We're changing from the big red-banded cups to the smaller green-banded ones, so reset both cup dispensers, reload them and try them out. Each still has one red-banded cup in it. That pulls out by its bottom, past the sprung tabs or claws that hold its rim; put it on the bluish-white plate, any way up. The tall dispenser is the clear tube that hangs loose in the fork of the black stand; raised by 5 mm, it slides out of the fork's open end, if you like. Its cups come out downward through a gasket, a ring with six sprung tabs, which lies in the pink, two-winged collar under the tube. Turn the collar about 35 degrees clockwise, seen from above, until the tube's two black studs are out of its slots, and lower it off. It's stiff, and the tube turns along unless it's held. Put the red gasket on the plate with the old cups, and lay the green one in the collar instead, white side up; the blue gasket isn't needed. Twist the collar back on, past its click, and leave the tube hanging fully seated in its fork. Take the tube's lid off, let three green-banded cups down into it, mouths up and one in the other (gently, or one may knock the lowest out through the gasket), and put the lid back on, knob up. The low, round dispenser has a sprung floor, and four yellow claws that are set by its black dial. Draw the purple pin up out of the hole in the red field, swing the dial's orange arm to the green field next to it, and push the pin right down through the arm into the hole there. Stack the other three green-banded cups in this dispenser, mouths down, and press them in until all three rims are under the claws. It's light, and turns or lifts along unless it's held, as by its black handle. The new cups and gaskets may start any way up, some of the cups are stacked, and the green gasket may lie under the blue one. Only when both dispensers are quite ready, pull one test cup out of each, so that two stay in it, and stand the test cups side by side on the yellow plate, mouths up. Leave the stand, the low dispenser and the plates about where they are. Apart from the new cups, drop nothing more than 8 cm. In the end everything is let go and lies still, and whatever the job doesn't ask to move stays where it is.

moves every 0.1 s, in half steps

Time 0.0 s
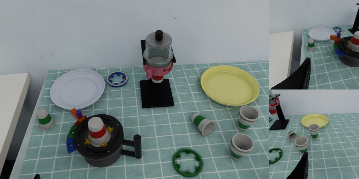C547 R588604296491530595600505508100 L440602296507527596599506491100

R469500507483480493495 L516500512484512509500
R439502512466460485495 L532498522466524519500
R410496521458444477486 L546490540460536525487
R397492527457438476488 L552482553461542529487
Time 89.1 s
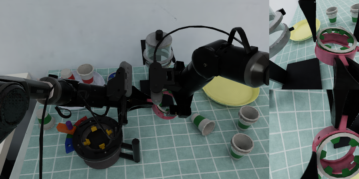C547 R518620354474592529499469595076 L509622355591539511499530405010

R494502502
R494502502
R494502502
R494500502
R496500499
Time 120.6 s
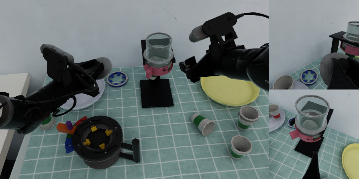C547 R536593363466559573588492547073 L474597369562508578579500438019

R626582440500510508500
R625584443502514512500
R623586444502514514500
R622586442504508507500
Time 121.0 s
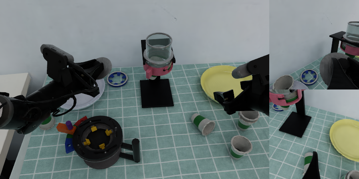C547 R558610352469559575592498540073 L474597369562508578579500438019

R620586440502502501500
R614584436499496498500
R607582434494492500500
R566556455494494502500
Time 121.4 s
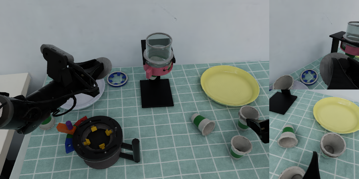C547 R578624342469560574592498540073 L474597369562508578579500438019

R526528475496494501500
R501508491
R499504496
R499504496
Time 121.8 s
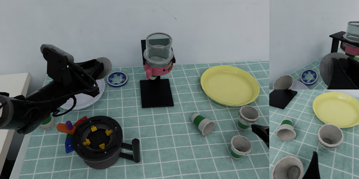C547 R580625341467560573591499542073 L474597369562508578579500438019

R501504496
R501504496
R499504496
hold
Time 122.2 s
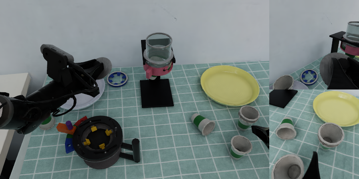C547 R580626340467560573591499542073 L474597369562508578579500438019

hold
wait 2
R490508516500496500500
R481514533500494500500
R476514545500492500500
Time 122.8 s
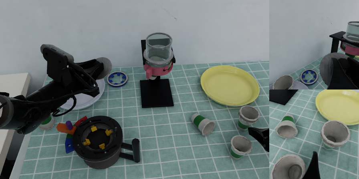C547 R579628341466562571590500544073 L474597369562508578579500438019

R475508554502492501500
R478504551504494501500
R478504544502494501500
R484500536
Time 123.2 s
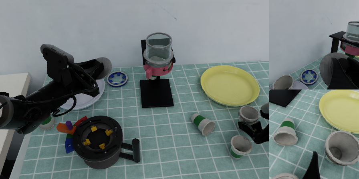C547 R575631347462562569588500548073 L474597369562508578579500438019

R487498531502496501500
R492496521502498501490
R496496514502500499490
R497494509502500499495
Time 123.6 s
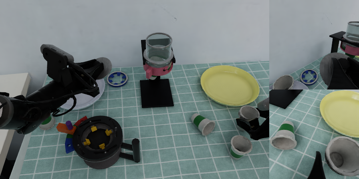C547 R573632350461561569587500549064 L474597369562508578579500438019

R499492509
R499492509
R501492510
R500494508502500499478
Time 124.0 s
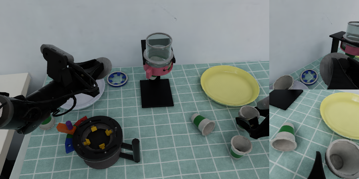C547 R573631351461561569587499549059 L474597369562508578579500438019

R501498504500500500478
R501500502500500500489
R500500500500500500492
R500500500500500500492
